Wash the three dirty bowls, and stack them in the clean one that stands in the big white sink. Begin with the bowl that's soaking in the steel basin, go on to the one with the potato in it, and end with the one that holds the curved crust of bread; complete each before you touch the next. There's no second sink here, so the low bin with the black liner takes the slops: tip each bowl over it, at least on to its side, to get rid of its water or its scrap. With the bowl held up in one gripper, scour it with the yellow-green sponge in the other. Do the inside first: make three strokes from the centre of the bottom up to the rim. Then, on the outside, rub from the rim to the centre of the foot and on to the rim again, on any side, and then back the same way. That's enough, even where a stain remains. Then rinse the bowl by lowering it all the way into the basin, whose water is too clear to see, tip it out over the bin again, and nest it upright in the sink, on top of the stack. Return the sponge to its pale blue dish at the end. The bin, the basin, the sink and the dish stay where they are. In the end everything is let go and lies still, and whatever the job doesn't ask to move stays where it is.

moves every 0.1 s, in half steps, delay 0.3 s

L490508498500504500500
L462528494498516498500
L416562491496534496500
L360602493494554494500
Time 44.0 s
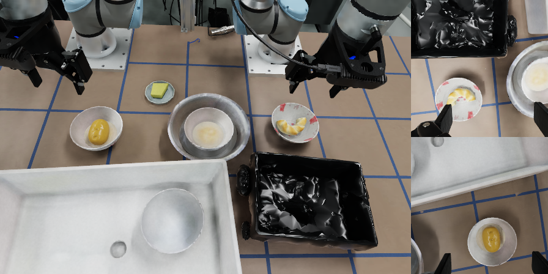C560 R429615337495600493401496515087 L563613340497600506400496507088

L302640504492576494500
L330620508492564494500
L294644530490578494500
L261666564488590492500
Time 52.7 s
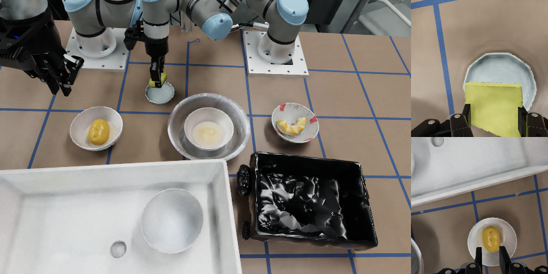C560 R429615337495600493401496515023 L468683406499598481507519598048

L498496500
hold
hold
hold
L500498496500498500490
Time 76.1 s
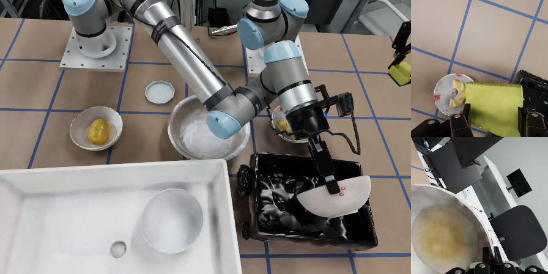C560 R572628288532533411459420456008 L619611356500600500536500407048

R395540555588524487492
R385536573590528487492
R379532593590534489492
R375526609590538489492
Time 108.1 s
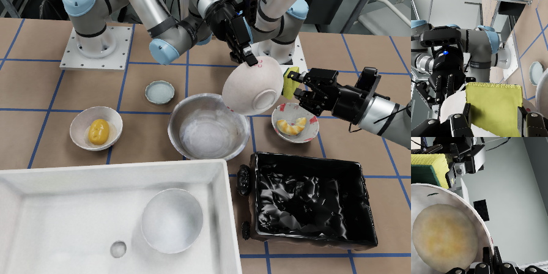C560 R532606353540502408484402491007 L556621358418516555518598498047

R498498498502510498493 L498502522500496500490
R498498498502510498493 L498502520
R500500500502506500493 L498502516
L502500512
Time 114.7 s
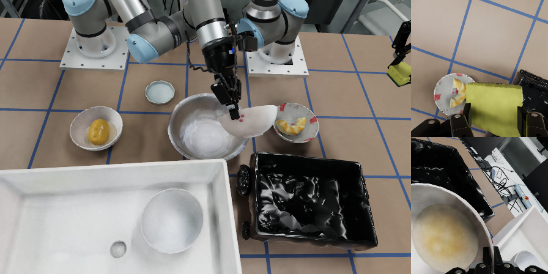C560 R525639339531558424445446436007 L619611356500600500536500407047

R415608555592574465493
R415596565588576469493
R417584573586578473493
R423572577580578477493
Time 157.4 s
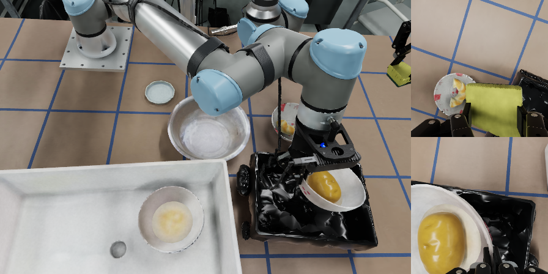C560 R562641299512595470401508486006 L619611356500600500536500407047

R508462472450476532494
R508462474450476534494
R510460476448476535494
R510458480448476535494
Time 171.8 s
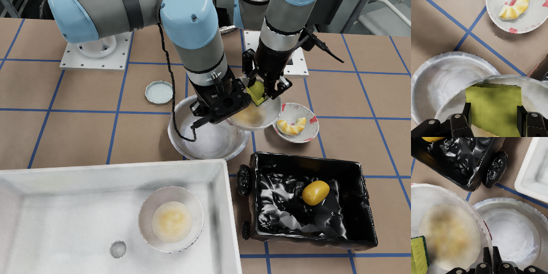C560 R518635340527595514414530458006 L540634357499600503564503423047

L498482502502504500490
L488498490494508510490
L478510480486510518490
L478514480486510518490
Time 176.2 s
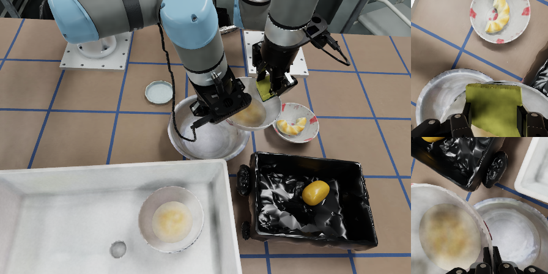C560 R518635340527595514414530458006 L544629357506600507548504412047

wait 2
L490504494496504506490
L480512490492508514490
L470518486488510522490
L472520488488510522490
L472522484488510522490
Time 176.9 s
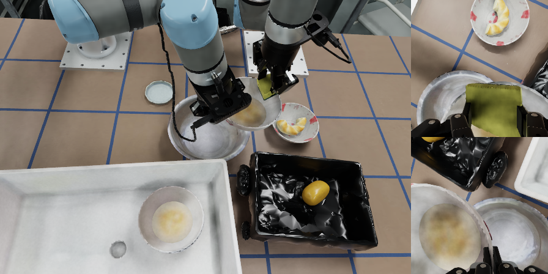C560 R518635340527595514414530458006 L544628357506600507548503412047

L474522480488510520490
L472524476488510520490
L472526472488508520490
L470528470488508520490
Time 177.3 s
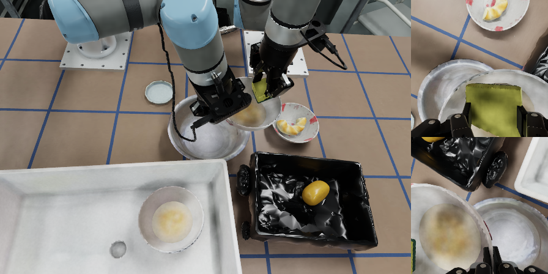C560 R518635340527595514414530458006 L541630355498600503544503410047

L478522476490506516490
L478524476490508516490
L476526476490508518490
L474528474490508518490
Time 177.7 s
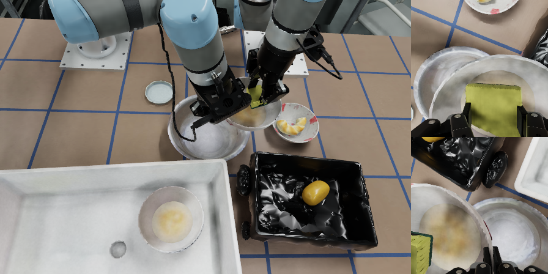C560 R518635340527595514414530458006 L537633352490599498540502408047

L472530472488508520490
L472530470488508520490
L478524476490508516490
L476526480488510520490
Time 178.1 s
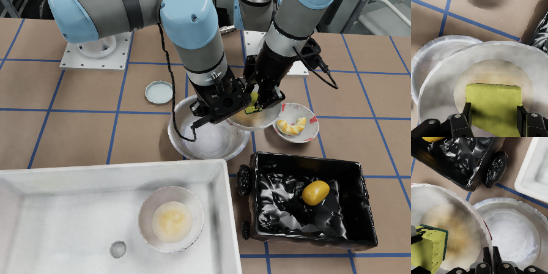C560 R518635340527595514414530458006 L534635349482598494537501407047

L474528482486512524490
L476528486486512524490
L494522496494508512490
L512516506502506496490
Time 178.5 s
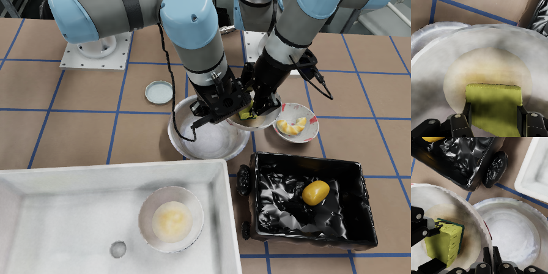C560 R518635340527595514414530458006 L531638346474596490534499406047

L528512514508502484490
L532510516510502480490
L536506518512500476490
L538504520512500474490
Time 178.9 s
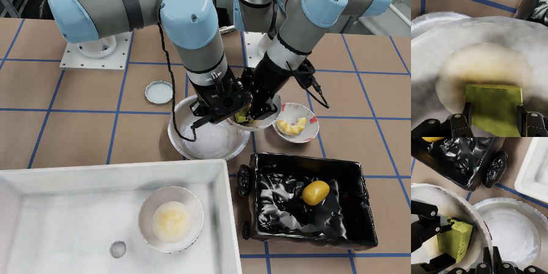C560 R518635340527595514414530458006 L530641345469594488530498405047

L536504520512500476490
L536498520512500478490
L538492520512500478490
L536488520510500480490
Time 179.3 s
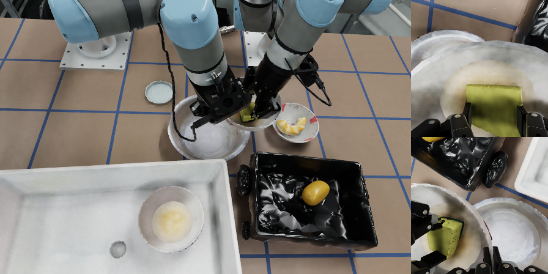C560 R518635340527595514414530458006 L534642347478597492530499404047

L536482518510500480490
L534476518510500480490
L534472518510500478490
L528474514510500482490
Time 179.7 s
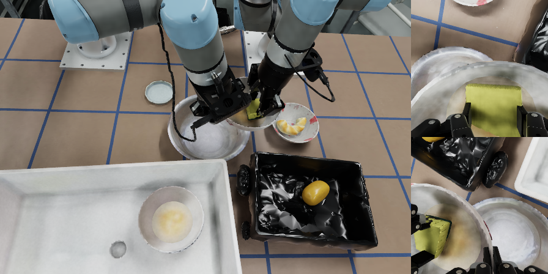C560 R518635340527595514414530458006 L539641350487599497530501405047

L524470512508500484490
L520466510508500484490
L518462510508500484490
L518460510508500484490
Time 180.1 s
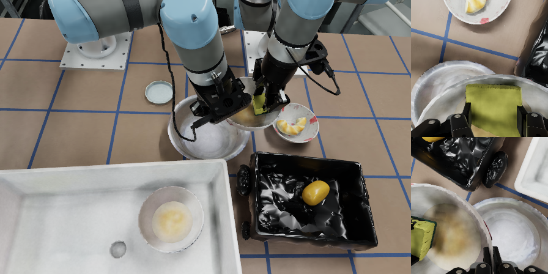C560 R518635340527595514414530458006 L543638352495600501530502405047

L518458510508500484490
L518456510508500484490
L514464508506500488490
R502494496486494504494 L510466508514494498490
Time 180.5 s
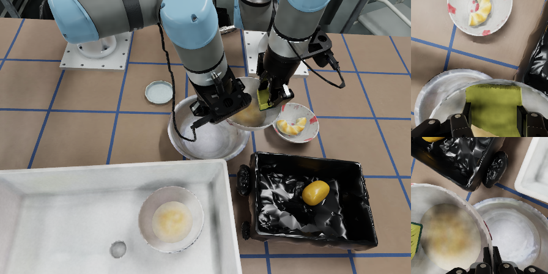C560 R518635340527595514414530458006 L545633353502600504530503405047

R502486492474486508494 L508466510520490508490
R506478492462480512494 L506466512526484516490
R506472492454476514494 L506466514530480522490
R508468492450474516494 L508470512532478526490
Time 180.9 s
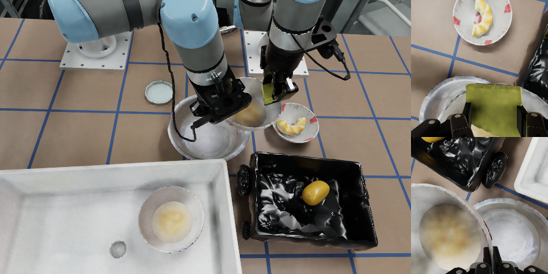C560 R518635340527596512414529458006 L547628354507599508531505405047

R510464492446472517494 L510472510532478528490
R510464494446472517494 L512478506534478528490
R512462496444472517494 L514480502534478528490
R512462498444472517494 L516482500534478528490
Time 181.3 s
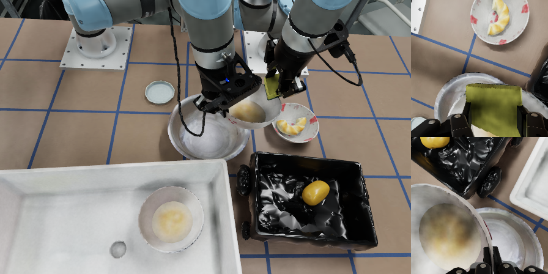C560 R518631338520598495418514444006 L548624356496598521537521410047

R514462500444472519494 L520482498534476528490
R514462502446474519494 L522482500534476528490
R514460506446474519494 L524482500534476528490
R514460508446474519494 L526482504534476528490
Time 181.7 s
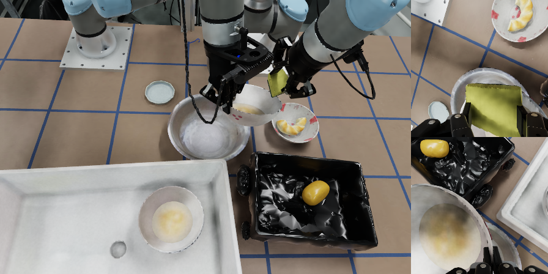C560 R520627338515596477424496435006 L549622356485593532541536416047

R516460510446472519494 L528482508534478528490
R516462512444472519494 L528484512534478528490
R516462514444472519494 L530484516534478528490
R516464518444472517494 L530484520534476528490
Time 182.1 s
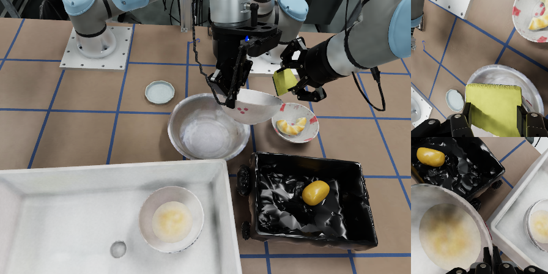C560 R521623338512589457433475430006 L552620356471585543544552427047

R516464520446472517494 L532486524534476528490
R518464522446472517494 L530488528534476528490
R518466524446474519494 L530490530534476528490
R518466526444474519494 L526492530534476528490
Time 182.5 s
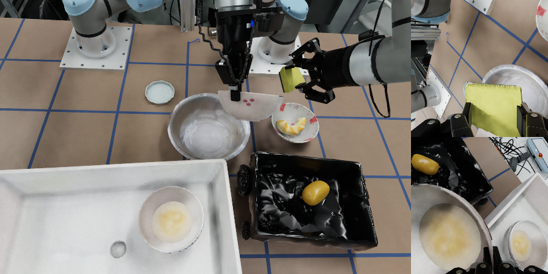C560 R523618339512578439444454431006 L556618358457574551544567440047

R516468528446474519494 L522494528532478528490
R512480522458480514494 L516498522526482522490
R512484522462480512494 L512498518524484520490
R510486522464482512494 L508500514522484518490
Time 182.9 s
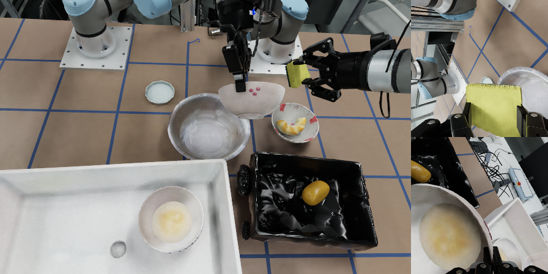C560 R526613342515563424456435438006 L559616362444561556541579454047

R510488522466484512494 L506500512522486518490
R510488522466484512494 L502504510522486518490
R510490522468484510494 L500506508520486518490
R510492520470486510494 L500508508520486516490
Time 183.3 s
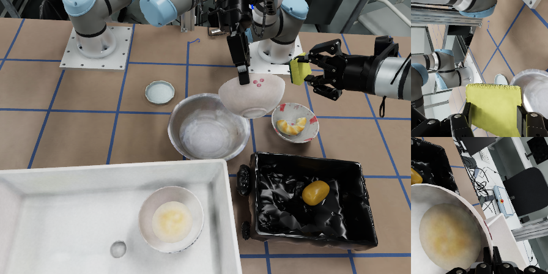C560 R527610344519550415465423447006 L561616364435550558536587466047

R508494518474486510494 L498508506518488514490
R508494518476488508494 L498510504516490514490
R506496516478488508494 L496512502514490512490
R506496516478490508494 L496512500514490512490
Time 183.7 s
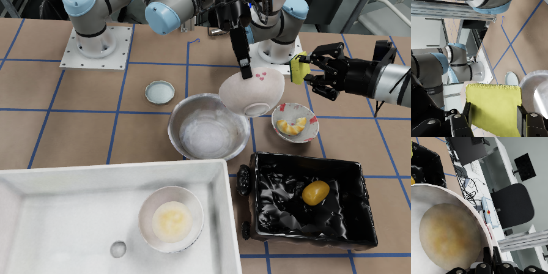C560 R528608347523539411471415456006 L561616365429540558532592475047

R506498514480490506494 L496512500512492510490
R506498514482492506494 L496512500512492510490
R506500512484492506494 L496512500510492508490
R504500510488494506494 L498510500508494508490
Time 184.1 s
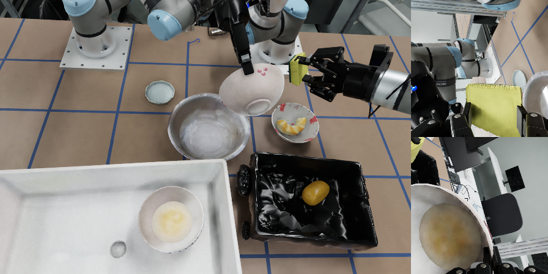C560 R529607348526530408476410463006 L561617365425533557528594482047

R504502510488494504494 L498510500508494506490
R504502510490494504494 L498508498508496506490
R504502510490494504494 L498508498508496506490
R504502508490494504494 L498508498508496506490
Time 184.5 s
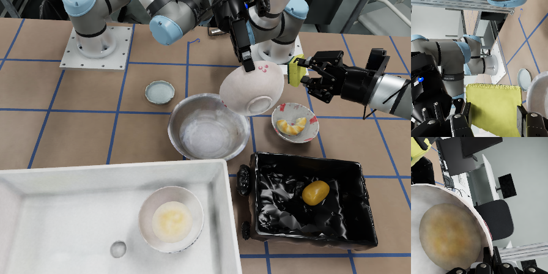C560 R530606350528524407479407469006 L560618365422528556525596487047

R504502508490494504494 L498508498508494506490
R504502508490494504494 L498508498506494506490
R504502508490494504494 L498508498506494506490
R504502508490494504494 L496508498506494506490
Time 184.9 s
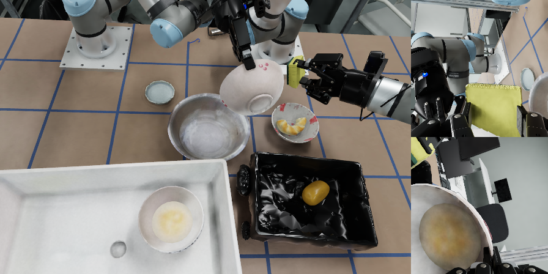C560 R530606351530521407481406473006 L560619365421525556523597490047

R504502510490494504494 L496508498508496506490
R504502510490494504494 L496508498508496506490
R504504508492496504494 L498508498506496506490
R504504506494496504494 L498506498506496504490
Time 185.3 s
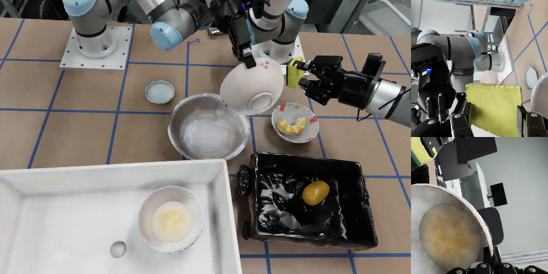C560 R530606352532517407483404477006 L560620365419522555521597493047

R504504504 L500504498
R502504502
R502506502
R502506502
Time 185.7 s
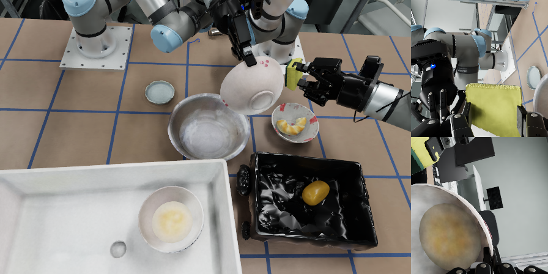C560 R531605352534514407485403480006 L559620365418519554519598495047

R502506500
R502506500
R500506500
R500504500
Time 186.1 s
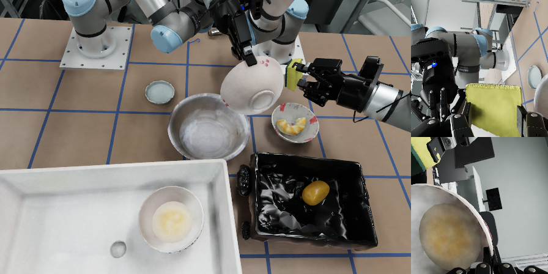C560 R531605353534514407486403481006 L559621365417518554519598497047

R500504500
R500504500
R500504500
R500504500
R500504500 L488502496
L478504492498498500490
L472506488
R504502502498496500494 L476504478
R506500502498490500494 L486500470498502500490
R508498504496484502494 L494498462
R508498504494480502494 L500494456500506500490
R508494504494478502494 L504494454
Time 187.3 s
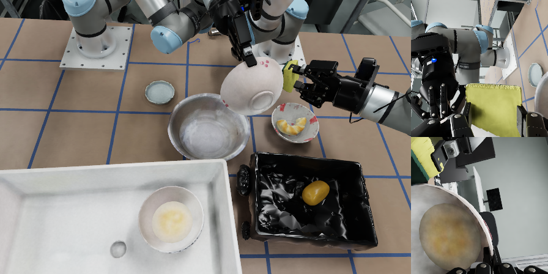C560 R531606353535514407486403481006 L557621363417518553519598497047

R510492506492474502494 L500494452
R510492508492470502494 L496496452
R510492508492470502494 L494496456
R510490508492470502494 L490498458500502498490
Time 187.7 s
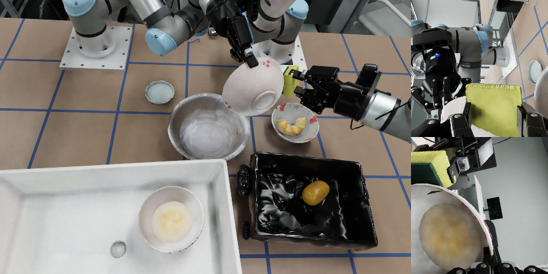C560 R532607353541513410489402481006 L557621358418518554519598496047

R510490510492468502494 L486498458
R510490510490468502494 L484498458500504498490
R512492512490464502494 L482500456498494500490
R514492514488460504494 L480500454496486502490
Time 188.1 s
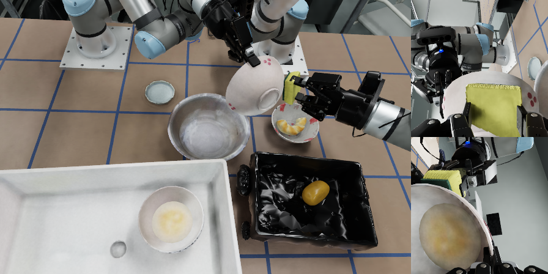C560 R534606354552511415492402483006 L556621353418518555519598496047

R510492510490468502494 L484500464496486502490
R510492512490470502494 L484500474494480502490
R508492512492470502494 L486502482494478502490
R508492514490468502494 L482502486492472502490
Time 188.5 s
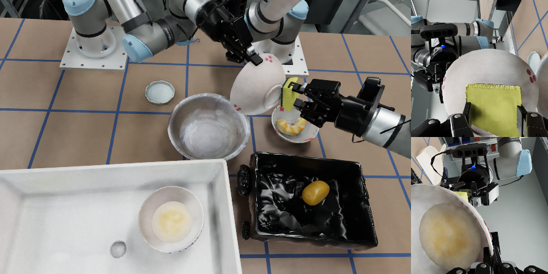C560 R535606355564508423496401486006 L554620348417518553519598496047

R510492514490464504494 L476504488492470502490
R508492514490464504494 L478502478492474502490
R508492514490466504494 L480500470494480502490
R506494514492468502494 L486498462496486502490
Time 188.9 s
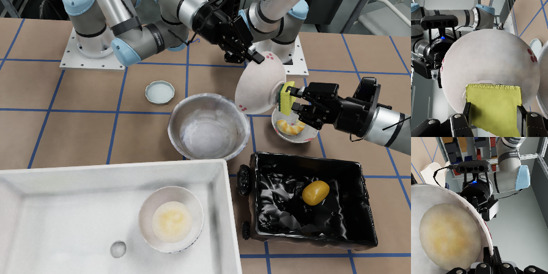C560 R536606356573507432499401489006 L552621345413518545518598496047

R506494512492474502494 L490496462496490502490
R506494512492472502494 L482500468498500500490
R506496512492470502494 L474502472502508498490
R506496510492474502494 L474504480502512498490
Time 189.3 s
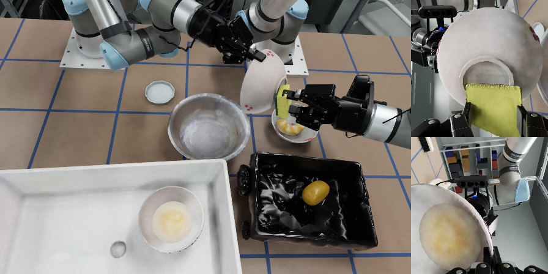C560 R537605358582506443502400493006 L550621342409518536518598495047

R506496510492472502494 L468504482504516498490
R504496510492472502494 L466506484504520498490
R504496510492472502494 L464506484506522498490
R504496510492474502494 L460508488506522498490
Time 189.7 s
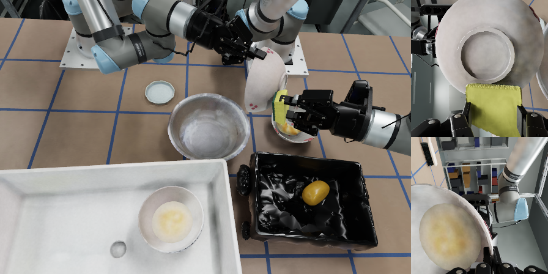C560 R538605359588505453503400496006 L547621339409518537518598495047

R504496510494476502494 L456510492506522498490
R504498510494478502494 L454512496504522498490
R504498508494478502494 L452512498504520498490
R504498508494478502494 L452512500504520498490
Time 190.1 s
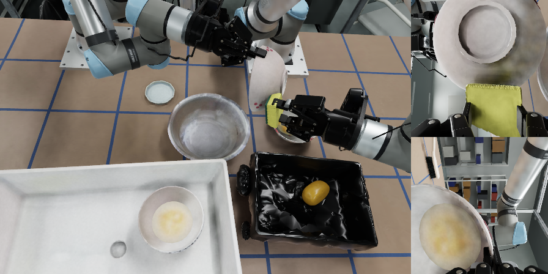C560 R539605361593504463504400500006 L543622337413518545518598496047

R502498508494478502494 L452512500504520498490
R502498506496484502494 L462508500504516498490
R502498506494482502494 L466508506502512498490
R502498508494480502494 L472508514502508498490
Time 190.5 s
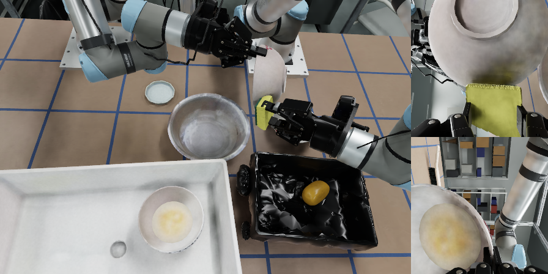C560 R539605362596504472505400502006 L537624337417518553519598496047

R502496502498490502494 L490502506500502500490
R500496498500502500494 L506498498500498500490
R500496494502508500494 L514494494
R498496492504514498494 L524490494496492500490
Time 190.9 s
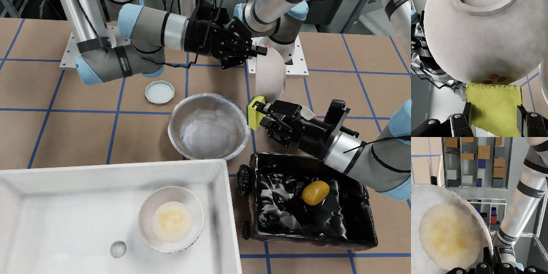C560 R539605363598505479506400505006 L533625337420517557519598497047

R498496494504518498494 L532488496496488500490
R498494494504520498494 L540486498494484502490
R498494494504520498494 L544486502494482502490
R498494492504520498494 L546486502494480502490
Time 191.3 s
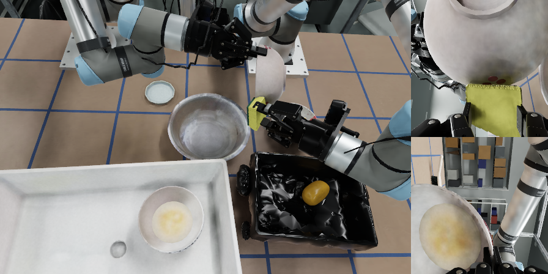C560 R539605362597505478506400504006 L534625337419517556519598497047

R498494492506520496494 L546486504494480502490
R498496494504516498494 L536490502494484502490
R498496494504520496494 L528492504496488500490
R496496492506522498494 L520492504496492500490
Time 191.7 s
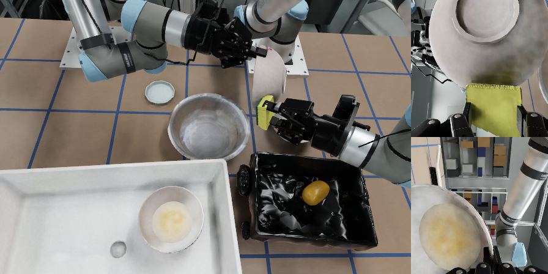C560 R539605361595505470506400502006 L539623337415518550519598497047

R496496492506524496494 L524492508496490500490
R494494492506526496494 L528492512496486502490
R494494492506526496494 L534490516494482502490
R494494492506526496494 L538490520494480502490
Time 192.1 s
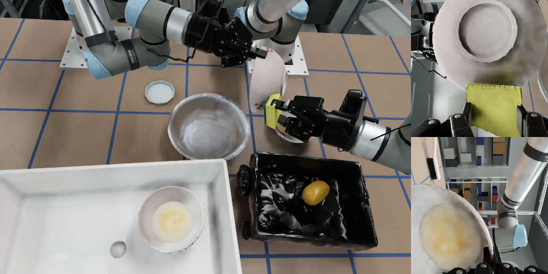C560 R539605360592505462505400499006 L543622337412518545518598496047

R494494492506522498494 L536490518494480502490
R494496492506524498494 L522494522496490500490
R494496492506526498494 L510498526498498500490
R492498490508530496494 L504500530500508498490
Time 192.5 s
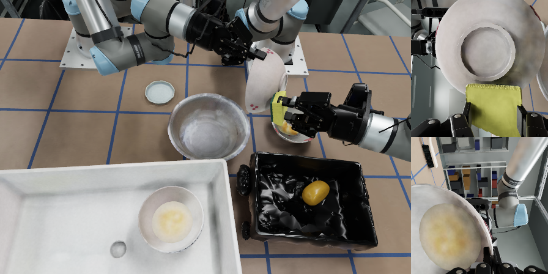C560 R538605359588505453503400496006 L547621339410518539518598496047

R492498490508534496494 L506500534502516498490
R490496488510538496494 L516498532504524498490
R490496488510538496494 L524494532506528496490
R490496490510536496494 L528494526506528498490
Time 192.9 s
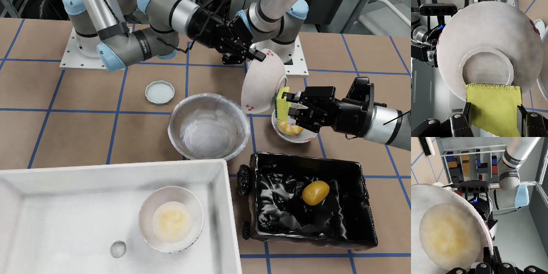C560 R537605357582505443502400493006 L549621341409518536518598495047

R488494490508536496494 L524494524508530496490
R488494490508536496494 L518496522508532496490
R488494490508536496494 L516498528506524498490
R488496490508534496494 L516498534504516498490
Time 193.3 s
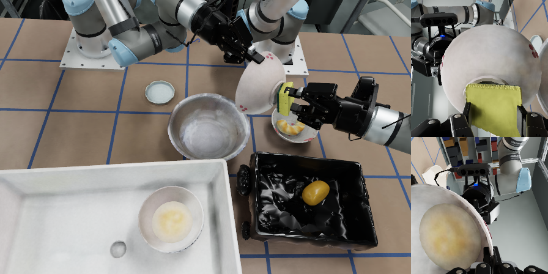C560 R536606356573507432499401488006 L552621345413518546518598496047

R490498492508534496494 L518500538502508500490
R492498494506526496494 L516500532
R492498494506528496494 L514498536
R490498494508528496494 L514498538
